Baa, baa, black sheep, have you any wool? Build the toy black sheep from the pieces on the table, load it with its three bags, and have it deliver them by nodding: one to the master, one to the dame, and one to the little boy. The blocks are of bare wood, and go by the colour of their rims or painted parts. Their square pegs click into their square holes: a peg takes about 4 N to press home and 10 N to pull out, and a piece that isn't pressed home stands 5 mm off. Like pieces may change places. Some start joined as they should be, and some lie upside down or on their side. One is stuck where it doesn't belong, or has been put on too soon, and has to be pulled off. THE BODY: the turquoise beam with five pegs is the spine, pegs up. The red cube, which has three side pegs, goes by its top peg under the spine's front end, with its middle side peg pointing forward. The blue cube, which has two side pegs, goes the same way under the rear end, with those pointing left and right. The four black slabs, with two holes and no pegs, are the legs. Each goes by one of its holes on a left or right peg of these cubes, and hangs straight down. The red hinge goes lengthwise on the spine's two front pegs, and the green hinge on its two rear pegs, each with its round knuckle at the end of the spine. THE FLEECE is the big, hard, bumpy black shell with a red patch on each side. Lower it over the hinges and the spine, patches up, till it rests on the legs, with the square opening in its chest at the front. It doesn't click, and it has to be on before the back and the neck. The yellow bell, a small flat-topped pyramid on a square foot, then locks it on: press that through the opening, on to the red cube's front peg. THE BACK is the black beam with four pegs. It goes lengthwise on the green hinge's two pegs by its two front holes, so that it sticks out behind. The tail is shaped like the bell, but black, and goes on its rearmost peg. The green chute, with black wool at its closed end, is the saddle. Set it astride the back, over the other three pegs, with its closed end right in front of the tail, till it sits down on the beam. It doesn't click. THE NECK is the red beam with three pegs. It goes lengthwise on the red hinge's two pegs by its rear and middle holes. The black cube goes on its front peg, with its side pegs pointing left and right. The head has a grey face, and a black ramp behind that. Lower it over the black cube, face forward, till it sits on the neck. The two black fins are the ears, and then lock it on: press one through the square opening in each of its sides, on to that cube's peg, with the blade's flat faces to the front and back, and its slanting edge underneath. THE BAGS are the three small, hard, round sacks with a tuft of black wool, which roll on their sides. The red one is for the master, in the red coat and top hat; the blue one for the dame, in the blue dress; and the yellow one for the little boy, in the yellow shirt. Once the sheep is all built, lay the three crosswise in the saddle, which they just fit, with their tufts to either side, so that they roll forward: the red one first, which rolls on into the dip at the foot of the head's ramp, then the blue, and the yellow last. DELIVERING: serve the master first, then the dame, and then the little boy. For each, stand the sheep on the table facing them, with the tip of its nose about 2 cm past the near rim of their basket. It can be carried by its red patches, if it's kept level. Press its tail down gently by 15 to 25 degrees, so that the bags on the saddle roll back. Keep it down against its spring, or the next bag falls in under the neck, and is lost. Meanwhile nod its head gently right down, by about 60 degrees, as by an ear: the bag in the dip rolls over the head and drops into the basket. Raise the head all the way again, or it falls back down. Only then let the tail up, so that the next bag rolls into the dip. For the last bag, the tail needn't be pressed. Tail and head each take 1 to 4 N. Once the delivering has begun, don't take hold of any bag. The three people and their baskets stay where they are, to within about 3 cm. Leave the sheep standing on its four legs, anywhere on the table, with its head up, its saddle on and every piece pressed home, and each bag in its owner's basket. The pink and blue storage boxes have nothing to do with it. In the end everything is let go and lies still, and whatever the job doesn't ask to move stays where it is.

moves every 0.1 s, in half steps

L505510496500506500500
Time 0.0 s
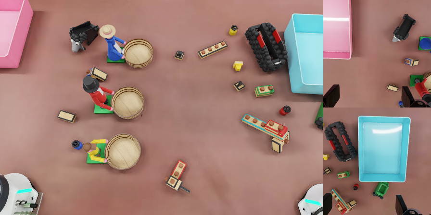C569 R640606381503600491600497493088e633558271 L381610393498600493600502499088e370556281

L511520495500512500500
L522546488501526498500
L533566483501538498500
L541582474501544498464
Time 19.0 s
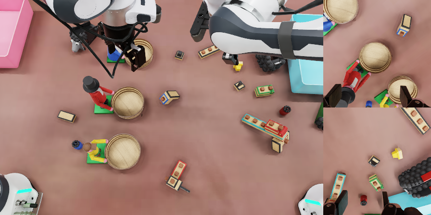C569 R555666354537593499534488593052e610563275 L467652342492599492576501435084e386555271

R426542499497464493500 L389486446489494498500
R440532504499472494500 L409486449491498496500
R434536502499470494500 L404486449491496496500
R431540502499468494500 L402484449492496497500
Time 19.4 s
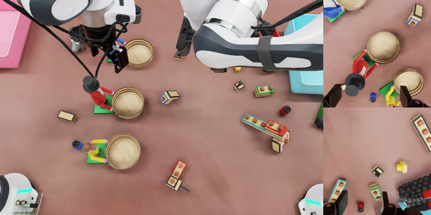C569 R546672351539592502521489597052e605566279 L455652340492599490579500439084e382553264

R423546500497464493500 L391486447492494497500
R437534501499472494500 L412486449492496497500
R433538499499472494500 L409488449491496496500
R430540501499470494500 L405490451491496496500
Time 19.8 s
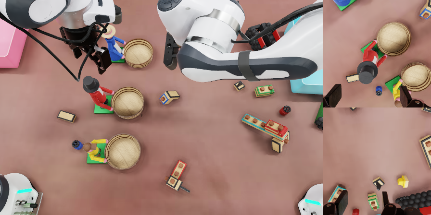C569 R537678349541591506507490599052e600570282 L444652339491599489582501443084e377551258

R422544499497466493500 L395492452491494496500
R437534501499472494500 L416492454491496496500
R432538501497472493500 L416500461491494496500
R431540500497468493500 L417508466491494496500
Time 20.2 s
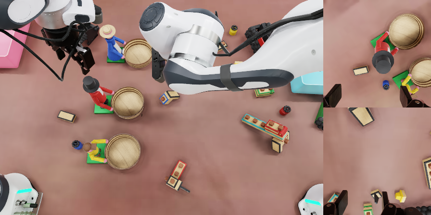C569 R528685347542590510493492599052e594575285 L432653339490599487585501447084e374551254

R420544497497464493500 L408518475491492496500
R436534499497472493500 L427514476491494496500
R433536496497472493500 L434528480493494496500
R430536497497470493500 L441540485493496496500
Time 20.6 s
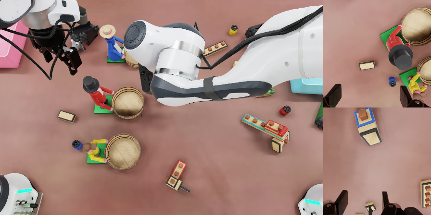C569 R519691345542589515479494598052e587581287 L422657340490598484588500452084e373551254

R424540495496466492500 L437556490495494497500
R439530498497474493500 L448546487496498495500
R437532497498474492500 L455558485495498497500
R437534497498474492500 L460568481495498497500
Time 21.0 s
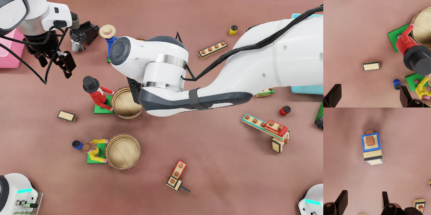C569 R510697342542589519466496594052e581587287 L415665341492598482590500456084e373551255

R431538495498470492500 L461582479494496498500
R445528497497476493500 L467564481
R454522501499482494500 L469568475496496499500
R463514505499484494500 L472572470496496499500
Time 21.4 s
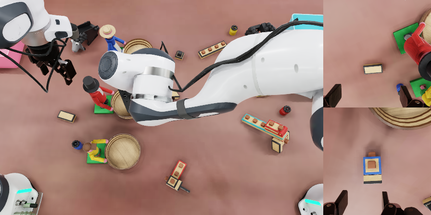C569 R502703340541588522456498590052e576594287 L411676340492598480591499459084e374551259

R467510507499486494500 L472582462496494499500
R476504508501488496500 L475562465497494501500
R483500508501492496500 L473564458496492502500
R490496508502494497500 L470566454496490502500
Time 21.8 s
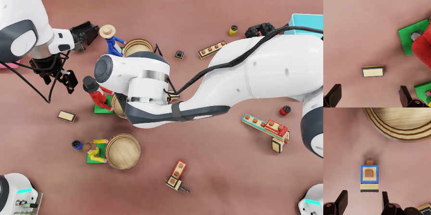C569 R500705340541588523453499588052e574597287 L409687337492597479592499462084e375552263

R494494508502496497500 L467574449496490502500
R494492508502496497500 L472558455497492501500
R494492508502496497500 L473556458497492501500
R494496506 L477550466497492501500
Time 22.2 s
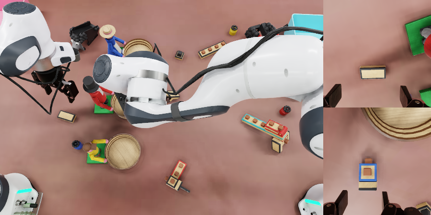C569 R499704341542588524452499588052e574597287 L406697332492597478594500465084e376552267

R496498502 L479546467497492501500
R497502501 L479542470497494501500
L481536471497494501500
L482526473
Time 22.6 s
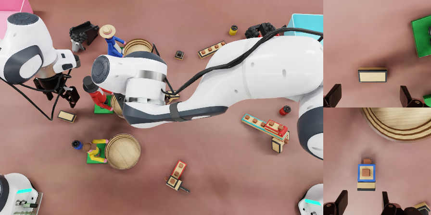C569 R499704341542587524451499587052e573598288 L405703330492597477595500467084e377553271

L484520477
L483518479497496501500
L484516480
L484518480
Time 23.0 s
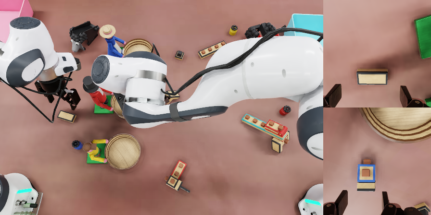C569 R499704341542587524451499587052e573598288 L405706330493597476595500468084e378554274

L484518480497496501500
L483514482
L483508482
L485502483
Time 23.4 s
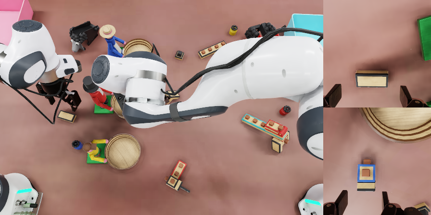C569 R499704341542587524451499587052e573598288 L405709329493597476595499469084e379555276

L486498486
L486496486
L486496486
L488496485
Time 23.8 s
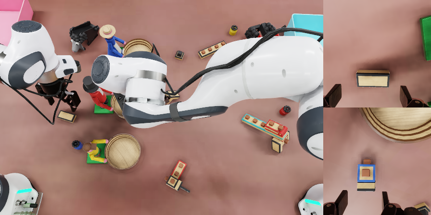C569 R499704341542587524451499587052e573598288 L404709329493597475595500470084e378555276

L492494487
L497492491
L499490494
L502490497
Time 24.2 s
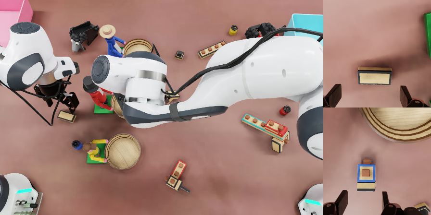C569 R499704341542587524451499587052e573598288 L403709327492596475596500471084e378555276

L501490498
L501494498
hold
hold
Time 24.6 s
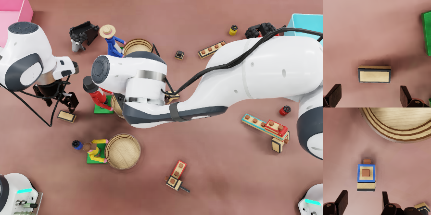C569 R499704341542587524451499587052e573598288 L403708327492597476595500470084e378554274

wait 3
R498504496499498497500 L505506503
R496510495499496494500 L508510503
R503526499 L506530499
R507542507 L504552493
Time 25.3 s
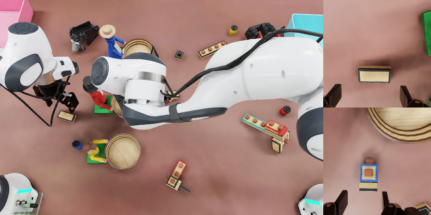C569 R499704340544587524450500587052e573598287 L403709327493597476595500470084e378554275

R514556514 L502570489
R521566519 L500584486
R518560519 L499574487
R515552517 L500560493
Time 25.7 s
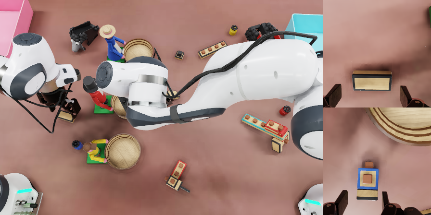C569 R502711342545586524450502587052e572601289 L403717324494597476595499470084e380556281

R508538513 L499542497
R503528509 L501530503
R501520506 L501520506
R501518506 L500516507
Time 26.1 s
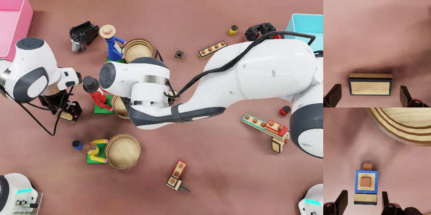C569 R503713343545586524450502587052e572602289 L403720323494597475595498470084e380558284

R501518506 L500516507
R501518506 L500516507
R501518506502500504493 L501516506501500503493
R500518507502500504493 L501512506501498503493
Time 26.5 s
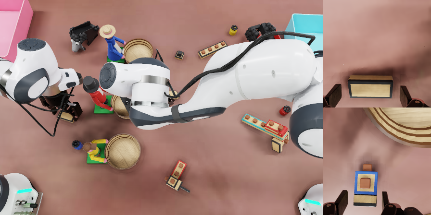C569 R503713343544586524450502586049e572602290 L403721324493597476595499470080e381558285

R501516506501502503493 L501508506501498503493
R502510504 L499504504
R500506500501502503460 L501500503500500500460
R498502499502502501460 L500498500500500500460
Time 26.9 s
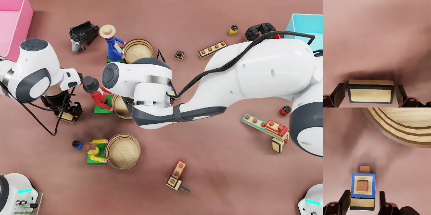C569 R503715344544587524450501586038e573602290 L403722325492597475596500470069e381559287

R499500497502502501460 L501496498500502500460
R499498497500502500469 L499496497500502500460
R499498497500500500469 L499496497500502500460
R499498497500500500469 L499496497500502500460
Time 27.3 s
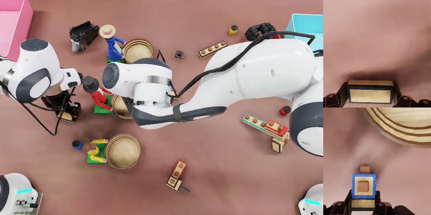C569 R503715344544587524450501587032e573602290 L403722325492597475595500470064e381559287

L499496497
L499496497
L499496497
L499496497
L499496497
L499496497
L499496497
L499496497
R499488497 L499486497
R499478497 L499476497
R500456500499504504490 L502444501499500494490
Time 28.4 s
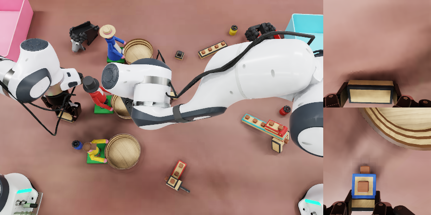C569 R502715343543587524450500587032e573601290 L403722325492597476595500470064e381559286

R503434502501506510490 L503412502499500490490
R503416502499514523490 L514374522497500479490
R504408501496520536490 L523348537495502468490
R506418499493524539490 L526348541495502463490
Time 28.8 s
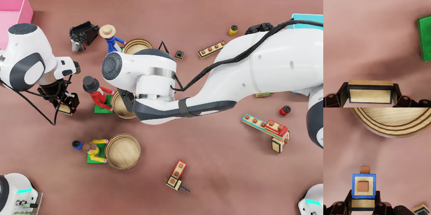C569 R500705345534591525455493589032e578594289 L405709329500597474595492471064e378555277

R508428498493522536490 L522362539494502465490
R505442496492522533490 L521380530496502466490
R504462491493516524490 L516414515494502472490
R497464491493516524490 L519420515494502472490
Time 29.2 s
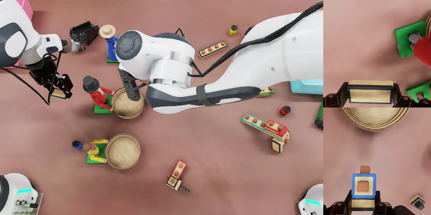C569 R499696346521595522464487592032e586585289 L408693336512596473593480470064e374552267

R490464493492518526490 L522416514493502471490
R485456497492520531490 L526404519492502468490
R492460502493516524490 L522416517494502472490
R492456504492516526490 L522408514495500471490
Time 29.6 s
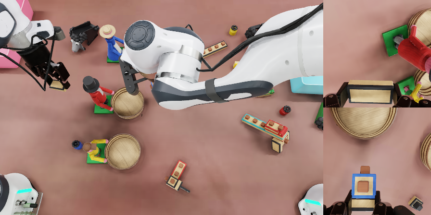C569 R496692346511597520472484595032e590581289 L410683339522593471591470471064e373552265

R489454502494516527490 L524402507495500468490
R483450503493518532490 L526392505495502463490
R489458502493516524490 L521408502497502469490
R491456503493516524490 L523404494498502467490
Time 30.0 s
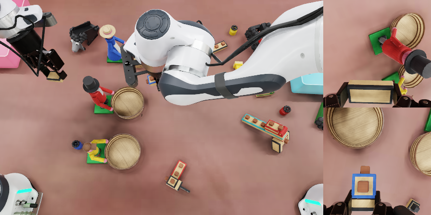C569 R494687347500598519481481596032e594577288 L412671341532589468587459472064e371551261

R487454506494518527490 L532402485497502465490
R481450507493518532490 L538392479497502462490
R488456507495516526490 L531410482498502467490
R485446512493518532490 L550406478498502460490
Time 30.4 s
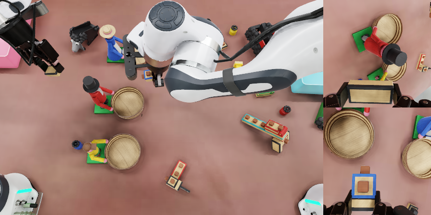C569 R490682348488598519490480597032e597574287 L416660340543584466581447474064e370551257

R477436513493524539490 L573402474495502449490
R476432515494524542490 L590418488495502446490
R479432517496524538490 L597436506495502449490
R483436515496522536490 L599454520498502453490
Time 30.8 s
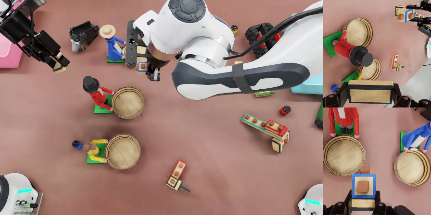C569 R485674350471594519503481598032e601572286 L427651338560572465568431476064e369551257

R484440513495520533490 L602470534495504456490
R486442514495520533490 L603482544496504459490
R486444517496520531490 L604490552495504461490
R492454516496516524490 L583492545496504466490
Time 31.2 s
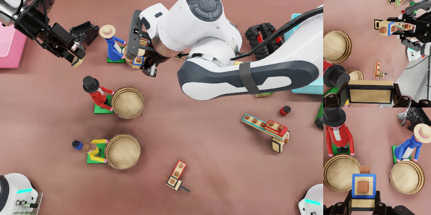C569 R482668351459589521514483598032e603570284 L439649343571561464557421478064e371552265

R496462514498514518490 L583494545496504466490
R497466512497512515490 L587492546497504465490
R497466512497510515490 L597490550497504462490
R500468514497510512490 L582490542498504467490
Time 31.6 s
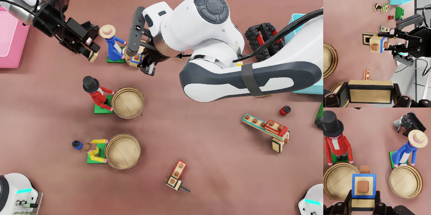C569 R480666351454586523518484597032e604569284 L450651348577551462547414479064e374554275

R503472514496508509490 L573504539499504468490
R506476513498506506490 L563510535499502468490
R506478513497506505490 L557512530499502468490
R506480513497504505490 L550510526498502470490
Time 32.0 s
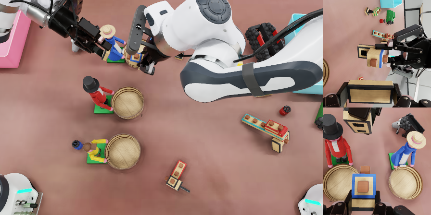C569 R480665351453585523520485597032e604569284 L457655352581543460538410480064e377558284

R506480513497504505490 L546506525499500473490
R504482512 L538496523501500477490
R503488509 L529494517502500479490
R501494503 L524490514502500479490
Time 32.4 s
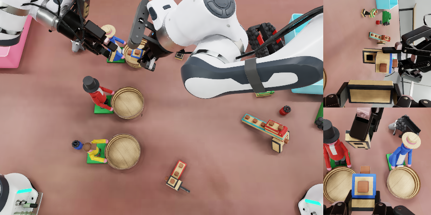C569 R481663353452585523522486597032e605568283 L460659354583538459534408482064e379561290

L521490512502500479490
L519492510502498479490
L518496512502498479490
L517494511502498479490
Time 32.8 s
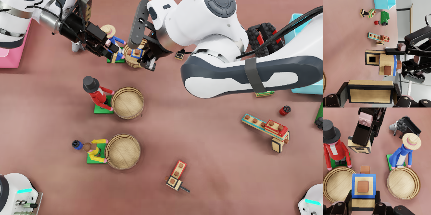C569 R481662353452585523521486597032e605568283 L461662354584536459531407482064e379562293

L516488513502498482490
L516482513502498482490
L513476513503498485490
L514474512503498485490
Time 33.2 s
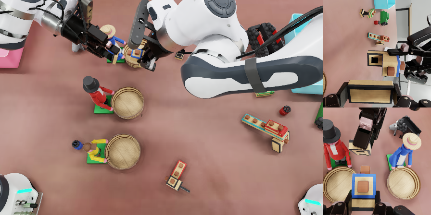C569 R481662352452585523521486597032e605568283 L461663354584535459530406482064e380563294

L514474512503498485490
L512474511503498485490
L509480508502498487490
L504488508501498491490
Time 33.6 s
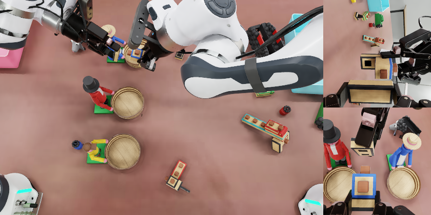C569 R481662352452585523521486597032e605568283 L463660355586531460526405481064e379563294

L502496504
hold
hold
hold
